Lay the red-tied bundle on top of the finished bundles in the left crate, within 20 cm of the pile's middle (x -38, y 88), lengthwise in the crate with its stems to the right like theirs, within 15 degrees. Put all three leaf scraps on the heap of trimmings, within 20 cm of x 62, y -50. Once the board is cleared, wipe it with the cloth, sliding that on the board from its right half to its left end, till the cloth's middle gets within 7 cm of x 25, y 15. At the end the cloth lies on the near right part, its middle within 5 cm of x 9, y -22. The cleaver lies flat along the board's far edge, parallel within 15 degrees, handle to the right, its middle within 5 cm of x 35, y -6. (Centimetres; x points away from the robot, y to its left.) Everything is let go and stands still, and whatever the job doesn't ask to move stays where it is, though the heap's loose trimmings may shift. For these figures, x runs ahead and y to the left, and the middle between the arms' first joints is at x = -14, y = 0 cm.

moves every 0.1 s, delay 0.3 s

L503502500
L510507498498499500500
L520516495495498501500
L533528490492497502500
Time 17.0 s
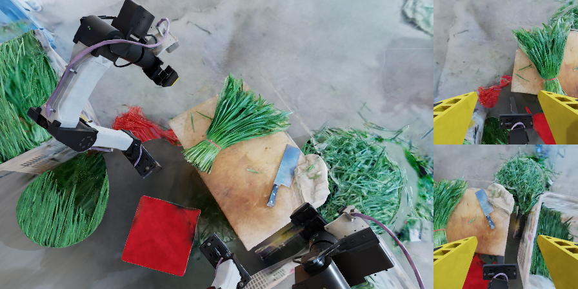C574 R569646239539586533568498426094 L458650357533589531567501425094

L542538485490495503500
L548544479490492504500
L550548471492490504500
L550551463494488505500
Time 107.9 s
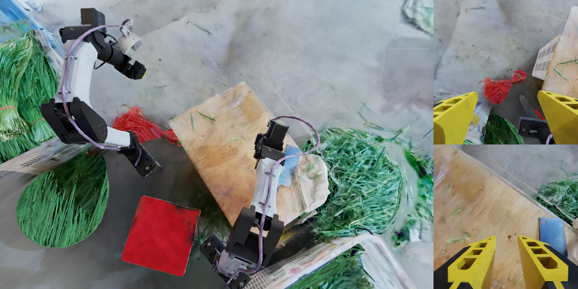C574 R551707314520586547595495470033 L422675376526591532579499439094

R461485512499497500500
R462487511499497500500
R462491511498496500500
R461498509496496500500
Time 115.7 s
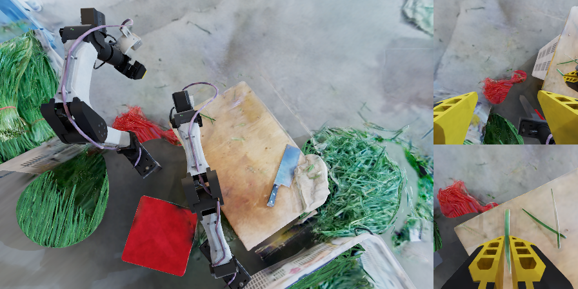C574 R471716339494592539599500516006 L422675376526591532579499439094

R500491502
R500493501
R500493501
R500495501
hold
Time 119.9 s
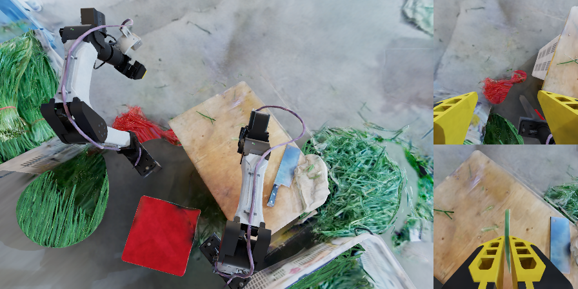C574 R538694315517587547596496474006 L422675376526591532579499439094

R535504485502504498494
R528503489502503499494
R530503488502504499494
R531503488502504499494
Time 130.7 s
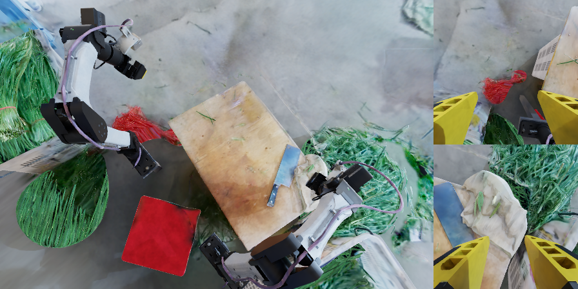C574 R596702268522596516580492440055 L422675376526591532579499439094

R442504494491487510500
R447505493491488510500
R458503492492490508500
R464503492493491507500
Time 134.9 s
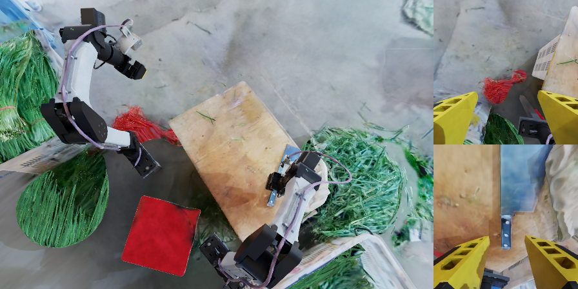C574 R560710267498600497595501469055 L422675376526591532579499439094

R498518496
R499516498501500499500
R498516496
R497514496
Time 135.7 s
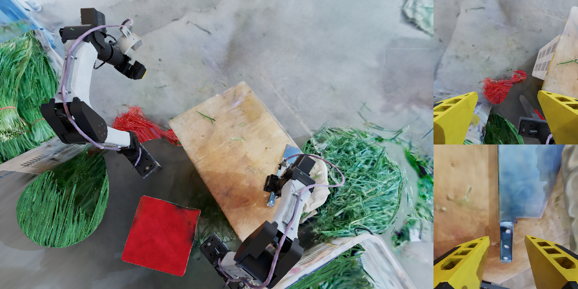C574 R560717267500600499595500469055 L422675376526591532579499439094

R497510495498500501493
R497509495
R497509495
R497509495
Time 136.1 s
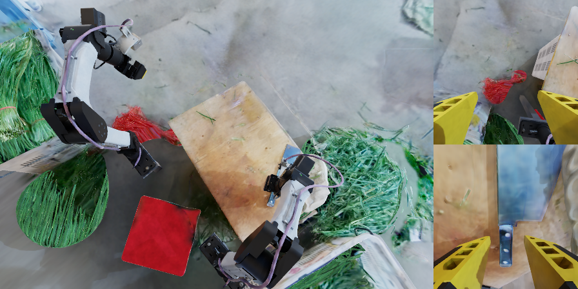C574 R560718267501600501595499469051 L422675376526591532579499439094

R497508495
R498504496498500500460
R499501498499500500460
R500500500500500500471
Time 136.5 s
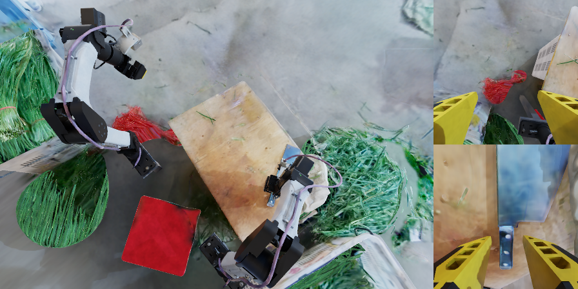C574 R560719267500600500595500469049 L422675376526591532579499439094

R500500500500500500478
R500500500500500500478
R500500500500500500478
hold
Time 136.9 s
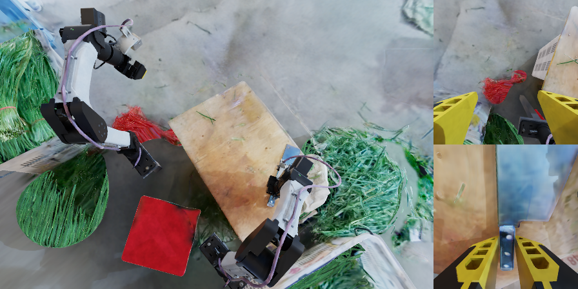C574 R559720266500600499595500469023 L422675376526591532579499439094

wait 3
R497499501
R494498503
R489497504
R485496506
R487485507
R490474507
R497469512501495501490
R503465520502489500490
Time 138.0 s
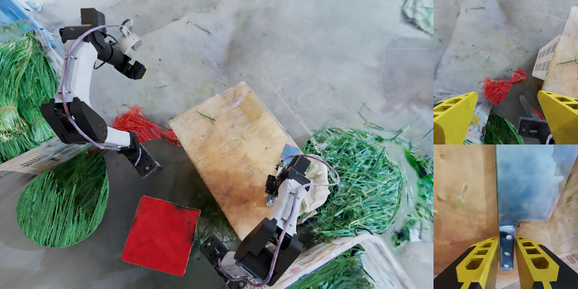C574 R558720267501600498595498469023 L422675376526591532579499439094

R507471531503482499490
R508482535502477499490
R507492534500475500490
R506495532500474501490
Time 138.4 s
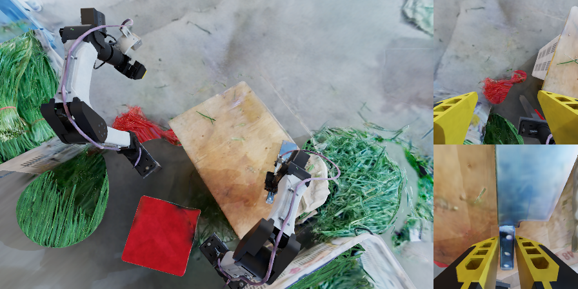C574 R557714270500600497597499474023 L422675376526591532579499439094

R508492533501473500490
R509489536502473500490
R509488537502472499490
R508489537502472500490
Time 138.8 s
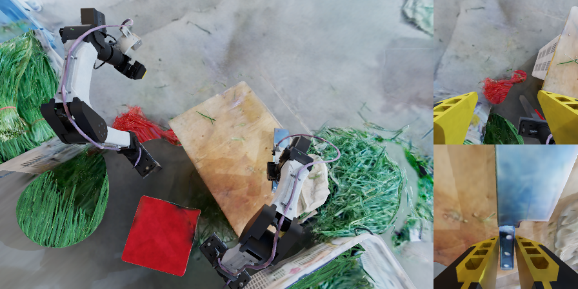C574 R559715281500600496600500497023 L422675376526591532579499439094

R506491534501472500490
R506491533500472500490
R506492532500473500490
R505492528500474500490
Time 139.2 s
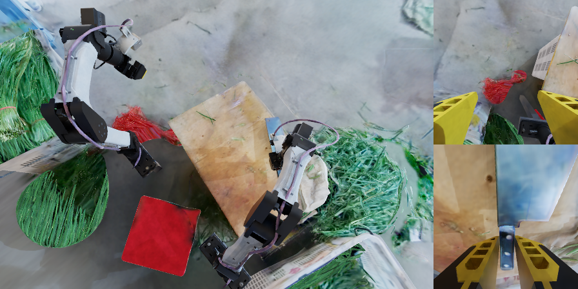C574 R563715293501600498597500523023 L422675376526591532579499439094

R502492519500480501490
R500496510499485501490
R499499506499489501490
R499501506500491501490
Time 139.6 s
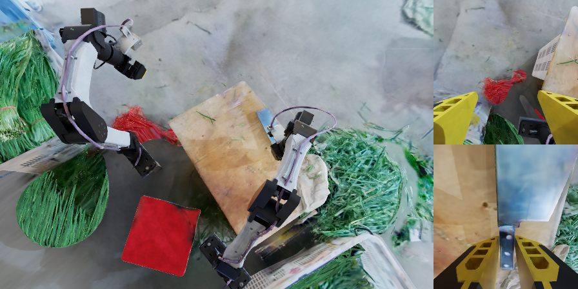C574 R566716304501600499589500546023 L422675376526591532579499439094

R499500507501493500490
R499498508502494500490
R500498509502495499490
R500499509502495499490
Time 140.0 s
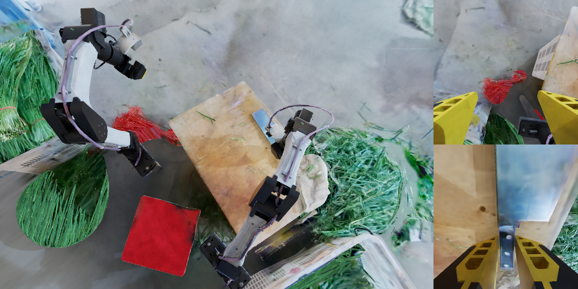C574 R566719306500600496584502555023 L422675376526591532579499439094

R499501508502496500490
R498502506501497500490
R498502506
R498502506
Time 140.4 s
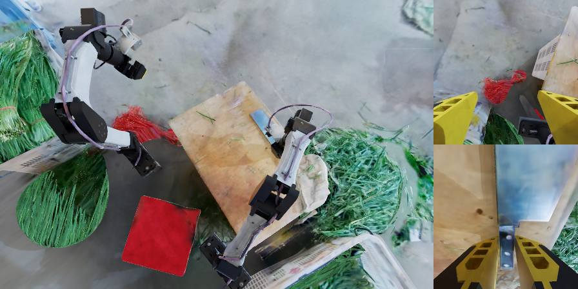C574 R567720307500600497582502558023 L422675376526591532579499439094

R498502506
R498502506
R498502506
R498501505
R498501504
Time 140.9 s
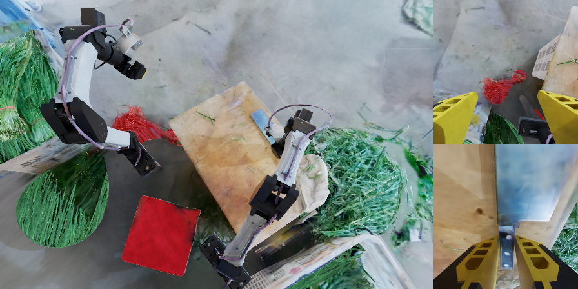C574 R567720307500600497581501558023 L422675376526591532579499439094

R498502503
R498502502
R498501501
R498501501
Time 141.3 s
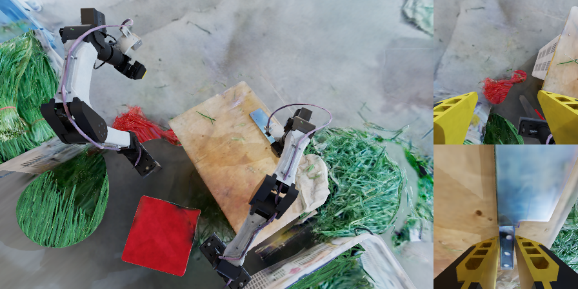C574 R567720308501600498580501559023 L422675376526591532579499439094

R498501500
R498501500
R498501500
R498501500
R498501500
R498501500
R498501500
R498501500
R498501500
R498501500
R498501500
hold
R499499500
R499497500
R499496500500500500524
R499495501500500500524
R500493500500500500520
R505489497
R511475493500502497500
R514463489499503497500
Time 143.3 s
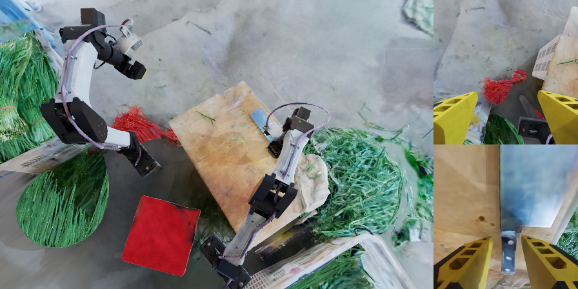C574 R564721309499600499580502560045 L422675376526591532579499439094

R522453478498510497500
R530446468497517497500
R536458456495522499500
R541466448495524499500
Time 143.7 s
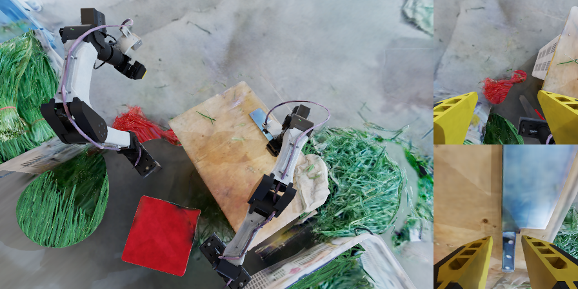C574 R564717311498600501579501561045 L422675376526591532579499439094

R538473449495522498500
R536472452497519497500
R537467456499517495500
R537466458500516494500
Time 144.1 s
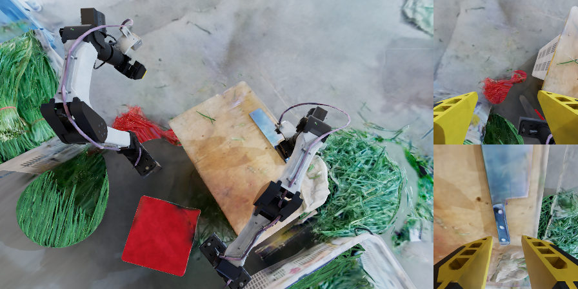C574 R573711303497600500588503547045 L422675376526591532579499439094

R538468458501516494500
R539472457500517494500
R537473460500516494500
R530474468500513494500
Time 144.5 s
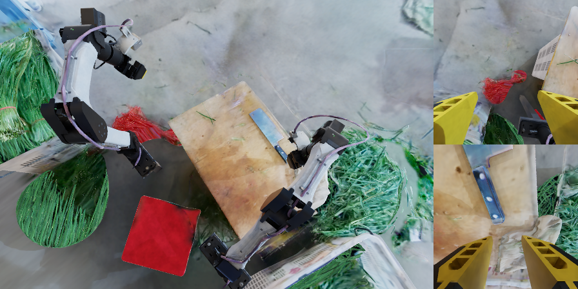C574 R582709293495600498594506533045 L422675376526591532579499439094

R523479473500511494500
R520483477500509494500
R517485479500508494500
R517483481501508493500
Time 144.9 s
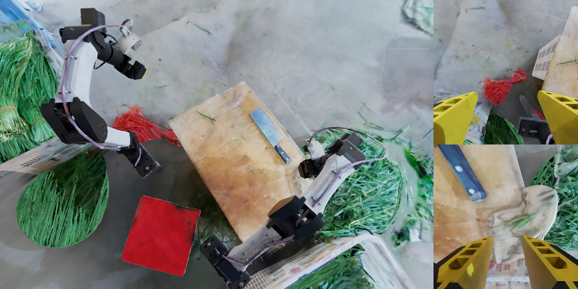C574 R591709284494600498598506520045 L422675376526591532579499439094

R518480482501507493500
R519478483501507492500
R519477484501507492500
R517479483500507493500
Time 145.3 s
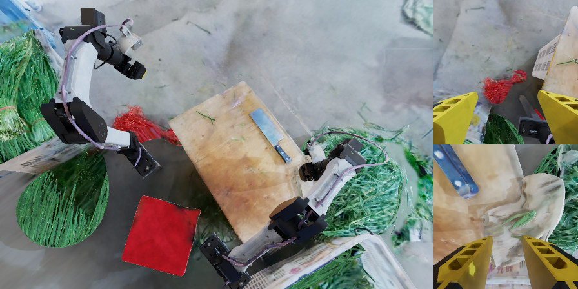C574 R592713281493600497598508517045 L422675376526591532579499439094

R516479482500507493500
R516478482500506493500
R515477483500506494500
R514476484499505494500
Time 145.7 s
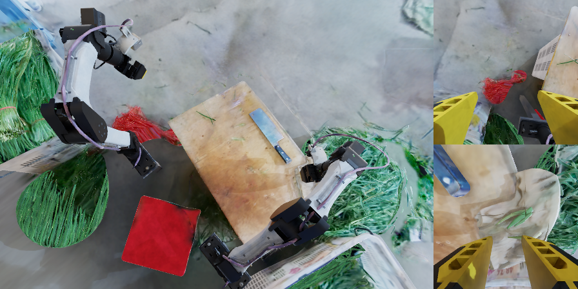C574 R594714280494600498599506514045 L422675376526591532579499439094

R513476484499505494500
R513476485499505494500
R513476485499505494500
R511477486499504494500
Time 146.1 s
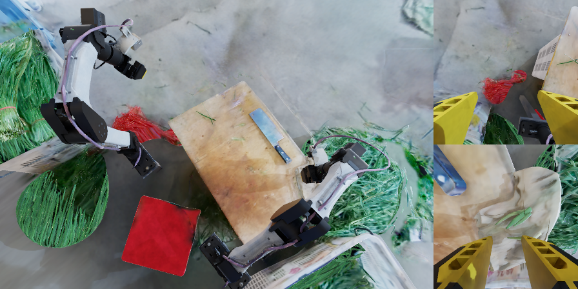C574 R594715280494600499599506513045 L422675376526591532579499439094

R507481490499503495500
R502488495499501497500
R499498499
R498504500
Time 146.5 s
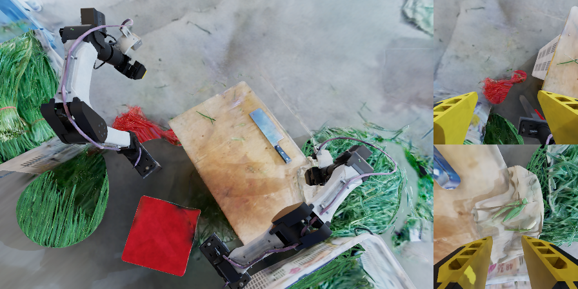C574 R598711277498600500600502509045 L422675376526591532579499439094

R498505501
R499505502
R499505502
R499505502
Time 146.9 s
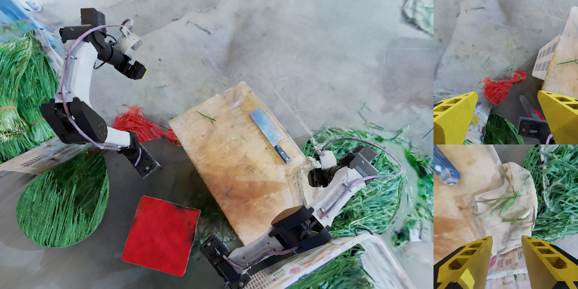C574 R598707275500600499600500508045 L422675376526591532579499439094

R499505502
R499505502
R499504502
R499504502
R499504501
R500504501
R500504501
R500503501
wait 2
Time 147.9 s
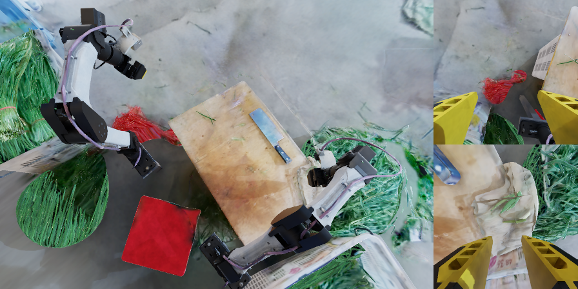C574 R598708275500600499600500508045 L422675376526591532579499439094

hold
R500500499
R499502496
R498504493
R497504491
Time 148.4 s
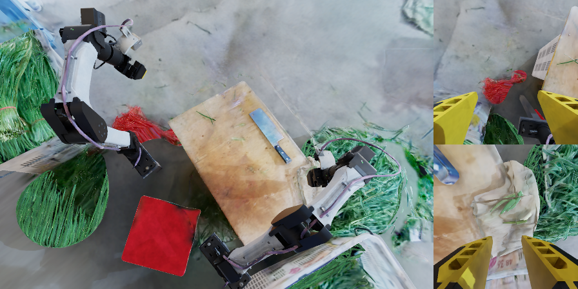C574 R598709275500600498600501508045 L422675376526591532579499439094

R500498491
R502492492503500497500
R503488492503500497500
R502488490503500497500
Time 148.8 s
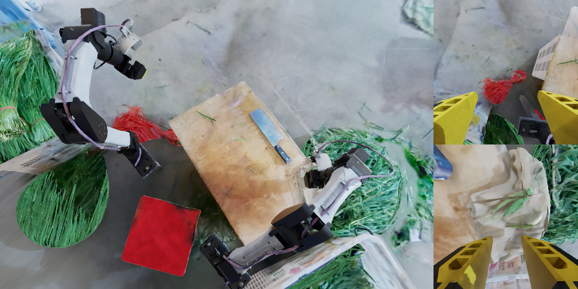C574 R596714274497600496600504508045 L422675376526591532579499439094

R502490489502500497500
R502492487502500497500
R503492487502500497500
R503492488
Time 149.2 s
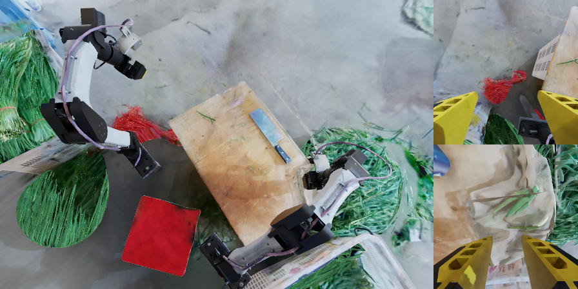C574 R596715273497600497600503509045 L422675376526591532579499439094

R503494490
R504496492
R503498492
R503501492
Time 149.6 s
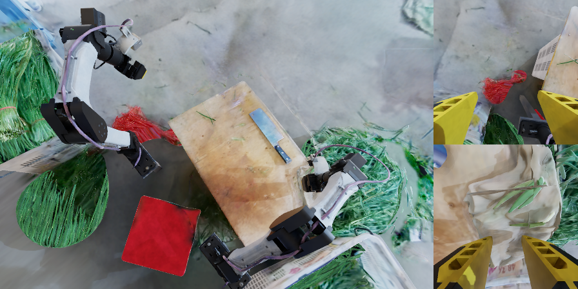C574 R595716271498600498600502509045 L422675376526591532579499439094

R500500500500500500500
hold
hold
R501501497
